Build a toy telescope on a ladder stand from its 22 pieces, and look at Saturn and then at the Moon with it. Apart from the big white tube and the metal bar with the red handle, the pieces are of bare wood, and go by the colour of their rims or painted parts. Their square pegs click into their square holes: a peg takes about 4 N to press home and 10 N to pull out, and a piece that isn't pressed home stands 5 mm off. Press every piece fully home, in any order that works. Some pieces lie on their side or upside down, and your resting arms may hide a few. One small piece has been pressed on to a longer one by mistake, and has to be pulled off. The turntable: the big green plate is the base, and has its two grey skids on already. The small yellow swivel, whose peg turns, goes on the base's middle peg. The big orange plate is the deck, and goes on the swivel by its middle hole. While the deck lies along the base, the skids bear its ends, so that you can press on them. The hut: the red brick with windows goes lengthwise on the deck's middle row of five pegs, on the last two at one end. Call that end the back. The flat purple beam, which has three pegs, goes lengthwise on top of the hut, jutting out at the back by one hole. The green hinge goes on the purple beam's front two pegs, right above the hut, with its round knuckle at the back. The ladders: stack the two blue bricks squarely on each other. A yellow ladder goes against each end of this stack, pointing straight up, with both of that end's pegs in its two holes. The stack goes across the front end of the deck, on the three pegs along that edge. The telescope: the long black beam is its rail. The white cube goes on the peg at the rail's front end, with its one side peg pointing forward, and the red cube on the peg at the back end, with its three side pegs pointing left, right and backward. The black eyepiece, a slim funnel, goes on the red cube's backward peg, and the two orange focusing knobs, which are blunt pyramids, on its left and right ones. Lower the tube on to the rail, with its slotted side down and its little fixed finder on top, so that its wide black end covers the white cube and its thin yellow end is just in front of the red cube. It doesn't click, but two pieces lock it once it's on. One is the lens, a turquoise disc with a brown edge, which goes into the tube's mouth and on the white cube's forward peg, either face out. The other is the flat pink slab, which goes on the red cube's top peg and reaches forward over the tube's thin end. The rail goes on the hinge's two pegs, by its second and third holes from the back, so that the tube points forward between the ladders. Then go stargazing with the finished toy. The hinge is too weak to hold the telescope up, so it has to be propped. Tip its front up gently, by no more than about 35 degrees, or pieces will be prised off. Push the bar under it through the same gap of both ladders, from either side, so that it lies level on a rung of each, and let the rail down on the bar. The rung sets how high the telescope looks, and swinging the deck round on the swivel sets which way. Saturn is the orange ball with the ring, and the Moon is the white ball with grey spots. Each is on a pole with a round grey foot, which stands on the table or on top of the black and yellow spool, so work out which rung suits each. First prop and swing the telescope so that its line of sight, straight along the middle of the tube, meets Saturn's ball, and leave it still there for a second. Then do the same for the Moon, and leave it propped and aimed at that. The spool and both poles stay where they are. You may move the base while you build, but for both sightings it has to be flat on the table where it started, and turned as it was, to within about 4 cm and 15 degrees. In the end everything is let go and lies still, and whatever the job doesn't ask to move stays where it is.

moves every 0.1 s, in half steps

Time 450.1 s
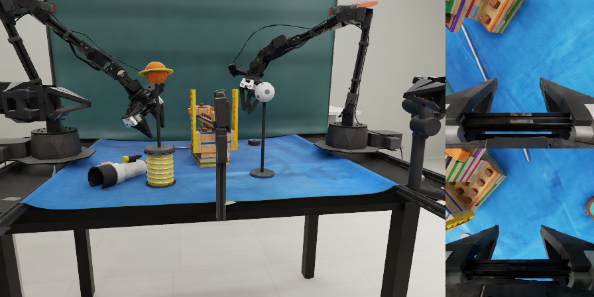C513 R516534536468593484539528588056 L440549508546587519453542422055

R510510503510502499500 L505498488500510506500
R504510502 L506496492
R504512500 L508496494
R502510500 L508496494
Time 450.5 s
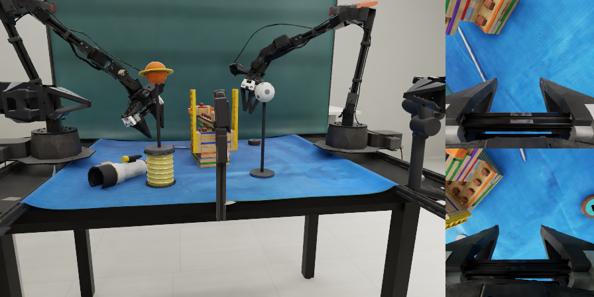C513 R517534537468594487539526588056 L440549508545587517451541423055

R502512500 L508498494
R502508500 L506498496
R502506502 L504498498
R500504500
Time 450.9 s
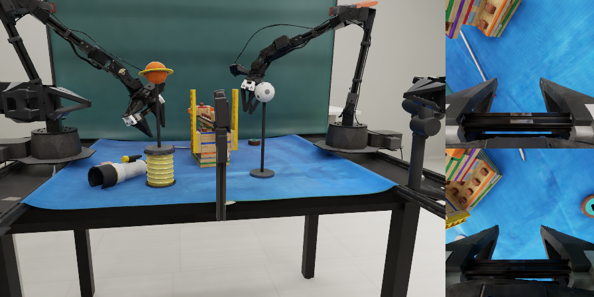C513 R517534537468594487540525588056 L441549507546587517450541424055

R500504500
hold
R500504500
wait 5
R512500503514498505500 L495506488500512508500
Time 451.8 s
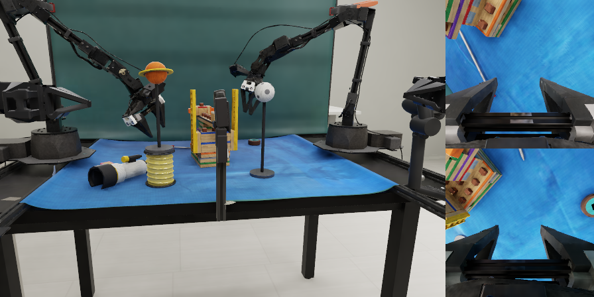C513 R518535537469594488540524588056 L441549507545588517449541424055

R524500505530494510500 L487510477499524518500
R524490503537492516500 L486512469497534524500
R522486501539490520500 L486510465497536524500
R522486499539488522500 L488510465495536524500
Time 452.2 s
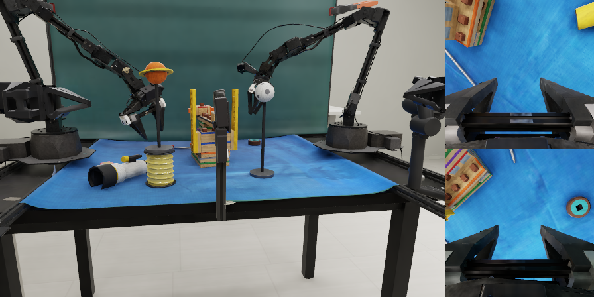C513 R522535537461592506535509593056 L438551502535593508430532436055

R520486497537486524500 L488510465493536522500
R512490499525490515500 L490508465491536522500
R504492500512494509500 L490508463491538520500
R500496502 L492508463489538519500
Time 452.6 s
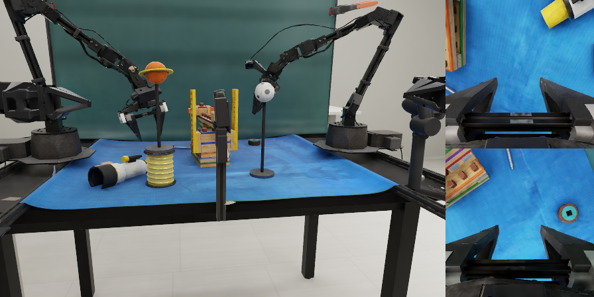C513 R524534536454587515529499596056 L436552496523597496413519454055

R498496504 L494508464487538517500
R498496504 L496508464485538517500
R498496504 L498508464485538515500
L498506464485538513500
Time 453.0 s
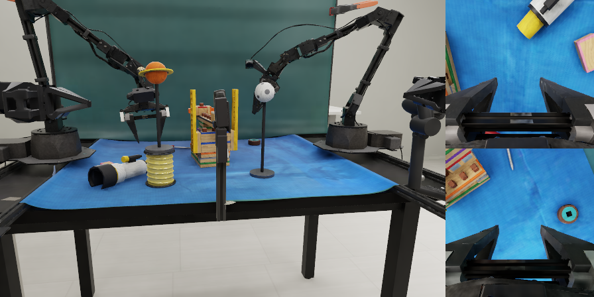C513 R524534536453587515529499596056 L436554490511598485403507476055

L498508464483538513500
L500506462481538511500
L500506462479538511500
L500502462479538509500
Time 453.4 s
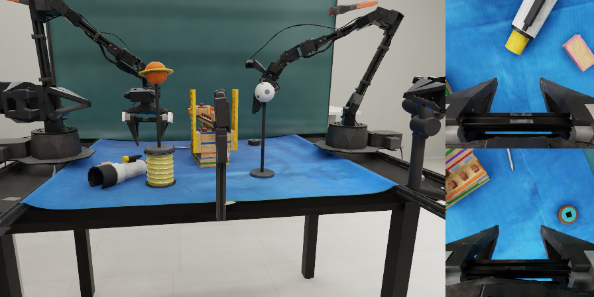C513 R524534536453587515529499596056 L436555484499596473400499500055

L498504462477538509500
L498502462478538507500
L498502462476538507500
L496502460476536505500
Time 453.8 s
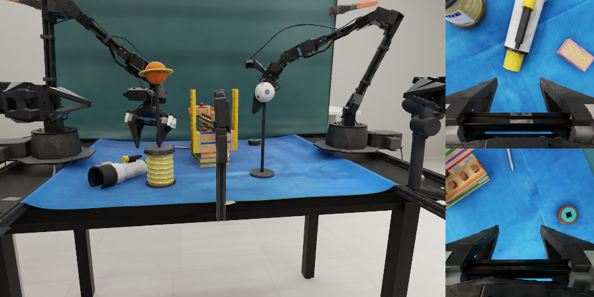C513 R524534536453587515529499596056 L437556478488592462403497524055

L496500462476532505500
L496500470482524503500
L495500476486518503500
L495502480488514501500
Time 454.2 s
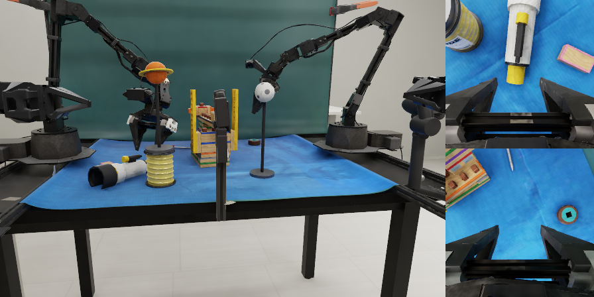C513 R524534536453587515529499596056 L437557474480588456407498538055

L493504480488514501500
L493502482488512501500
L493502480488512501500
L493502482488512501500
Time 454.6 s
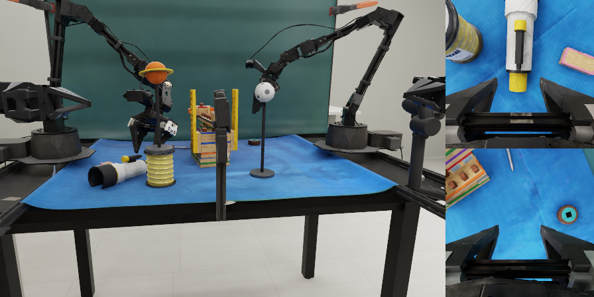C513 R524534536453587515529499596056 L437558471477585453410500544055

L495500486492508502500
L494498492
L494494496
L494494496
L494494496
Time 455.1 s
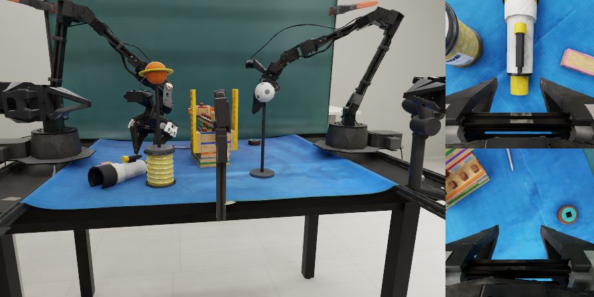C513 R524534536453587515529499596056 L436559470475584452411500546055

L494494496
L496496498
L496498498
hold
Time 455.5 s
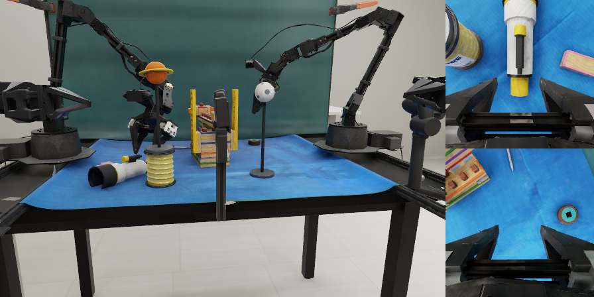C513 R524534536453587515529499596056 L436558470475583451411501546055

L496498498
hold
L489514487498502500500
L483528475
L487528475498502502500
L487530479
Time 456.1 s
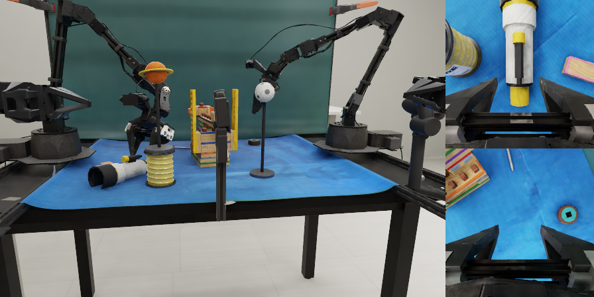C513 R524534536453587515529499596056 L434561466475583450412502547055

L487532483
L489532485
L491524489
L492520492
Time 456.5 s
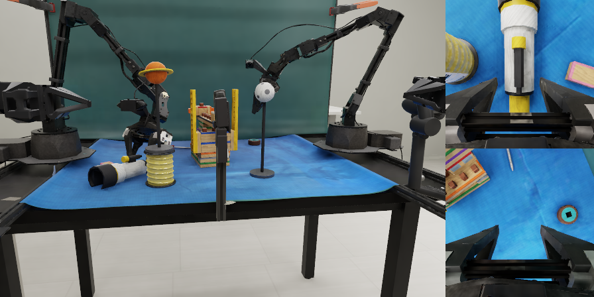C513 R524534536453587515529499596056 L433565464475583450412502547055

L490520491
L490522491
L491522489
L491522489
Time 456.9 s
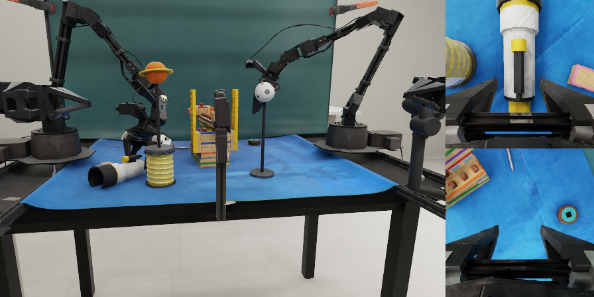C513 R524534536453587515529499596056 L432567463475583450412502547055

L492518494
L494512498
L494510500
L494508500
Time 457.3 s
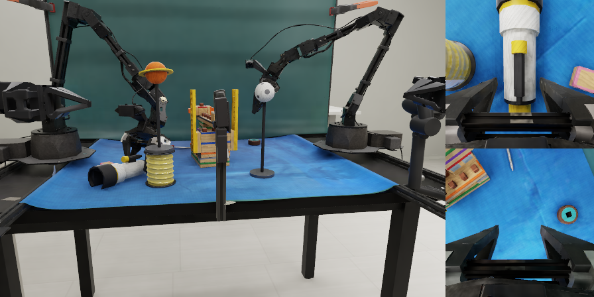C513 R524534536453587515529499596056 L432568462475583450412502547055

L494508500
L496506500
L496504500
hold
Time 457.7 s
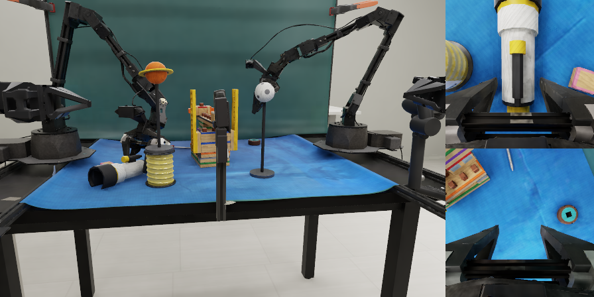C513 R524534536453587515529499596056 L432569462474582450412501547055

hold
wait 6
L500500500500500500477
L500500500500500500477
L500500500500500500486
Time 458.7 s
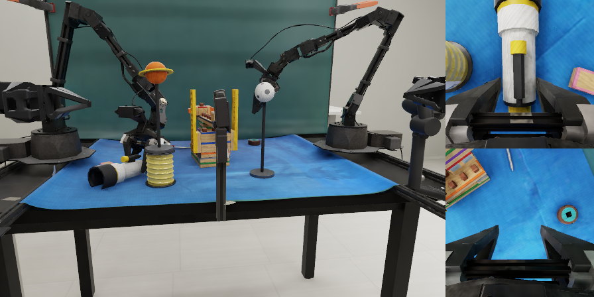C513 R524534536453587515529499596056 L432569462474582450412501547044

L500500500500500500490
L500500500500500500490
L500500500500500500490
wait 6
L500480500
L500458500
L505424512
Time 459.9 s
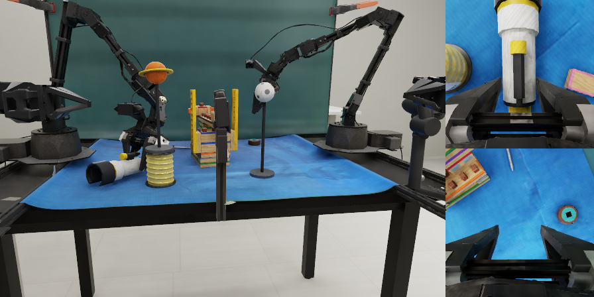C513 R524534536453587515529499596056 L430566462472582450412499548044

L513400525498496496490
L516388545496494492490
L513384559496490492490
L502384568498488494490
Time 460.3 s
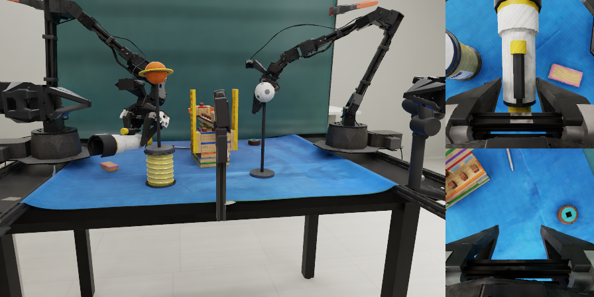C513 R524534536453587515529499596056 L431548469474581447411501546044

L496384570500488494490
L494384568502486496490
L496382568504484496490
L504382566506480496490
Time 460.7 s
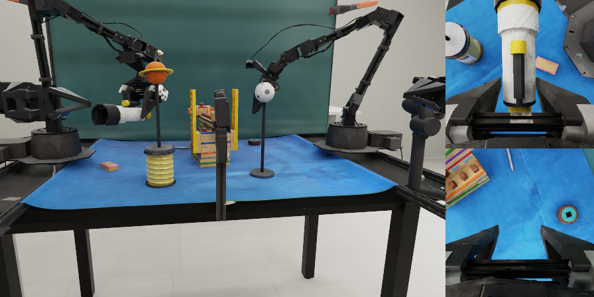C513 R524534536453587515529499596056 L429530480478581446408501539044

L512382567508476496490
L528386568508472496490
L540388566508468496490
L552394565508466496490
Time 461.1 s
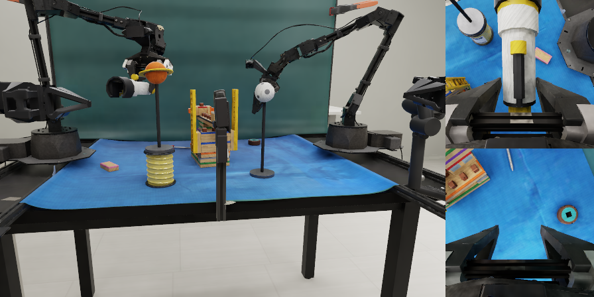C513 R524534536453587515529499596056 L434512491486584447403499523044

L563400564506464496490
L575410562504462496490
L583414563502460494490
L581432557502464494490
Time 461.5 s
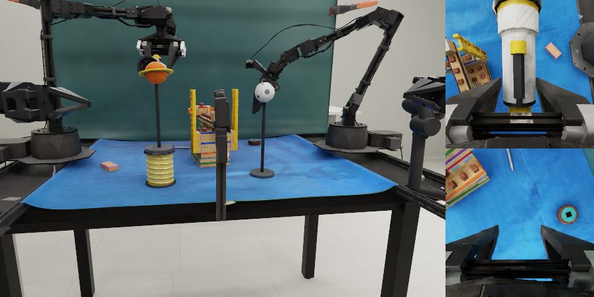C513 R524534536453587515529499596056 L446498501498585447400498500044

L575446550502468494490
L570458542502472494490
L572478532500474494490
L577498526500476494490
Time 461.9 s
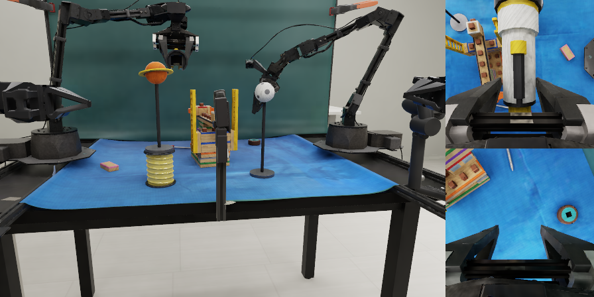C513 R524534536453587515529499596056 L459495508506585448402497483044

L577506520500478494490
L572520506502482492490
L568532494502488492490
L563536487502492492490
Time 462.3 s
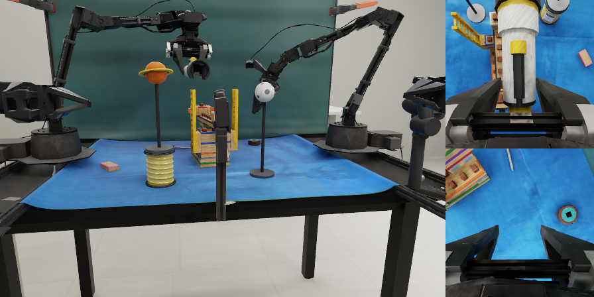C513 R524534536453587515529499596056 L470501510512586450404498473044

L557546483500492494490
L549548485500492496490
L543542484502492496490
L533530490502494496490
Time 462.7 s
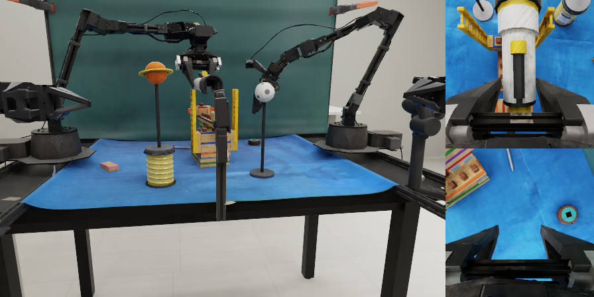C513 R524534536453587515529499596056 L478512507514586450405498469044

L525522489502496496490
L519516491
L514512493
L512508495
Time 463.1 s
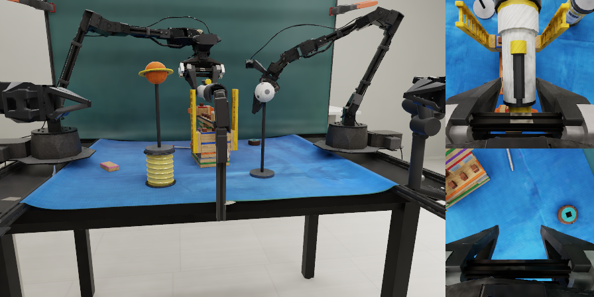C513 R524534536453587515529499596056 L480517506514586451405498468044

L512504495
L512502495500498494490
L510502495
L512500495
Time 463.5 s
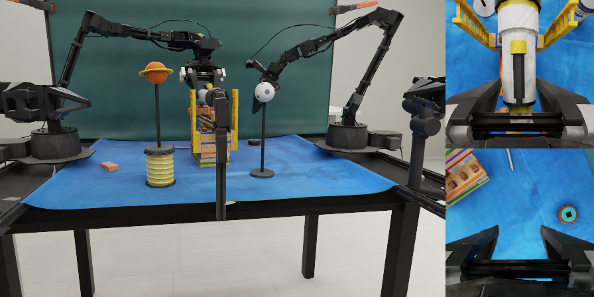C513 R524534536453587515529499596056 L481520506515586451406498467044

L512500495
L510492495
L508486494
L506484496
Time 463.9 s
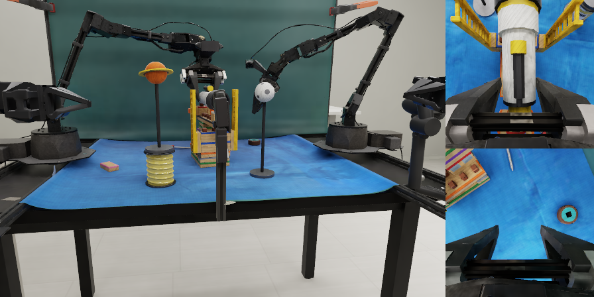C513 R524534536453587515529499596056 L482522506515586451406498467044

L506484496
L506484496
L506484496
L504486498
L502486498
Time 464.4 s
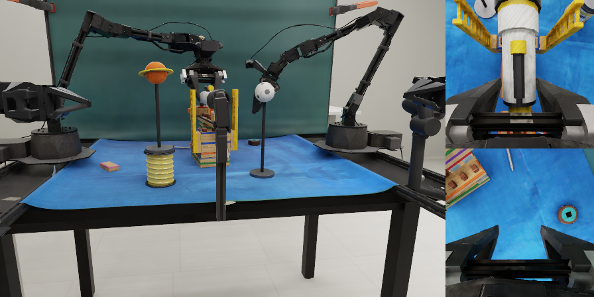C513 R524534536453587515529499596056 L482521505516586451406498467044

L502488500
L502486500
L500488500
L500490498
L502494500
hold
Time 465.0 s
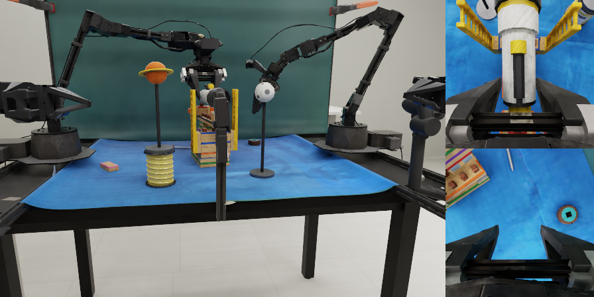C513 R524534536453587515529499596056 L482520505517586451406500467044

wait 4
L500502504502502500490
L502504504502508500490
L500510504502508500490
L500520502
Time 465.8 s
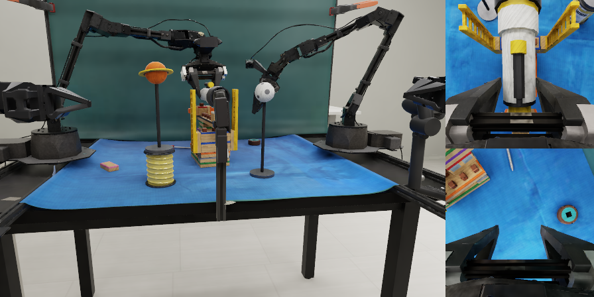C513 R524534536453587515529499596056 L483519506517586452405502470044

L500526502
L498528500
L496530500498500506490
L496532500498500508490
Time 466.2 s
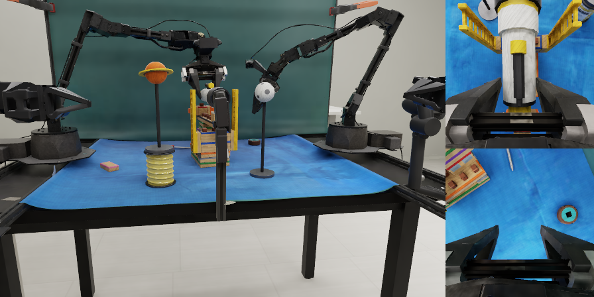C513 R524534536453587515529499596056 L483519506518586452405503470044

L496528500498500506490
L496528500498500506490
L496526500498500506490
L496524500498500508490
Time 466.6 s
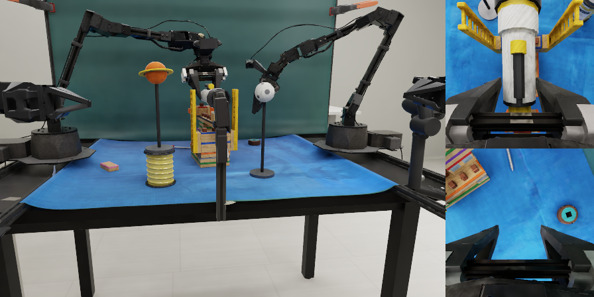C513 R524534536453587515529499596056 L483520506518586453405504470044

L496524500498500506490
L496520498498500506490
L498514500
L500510500
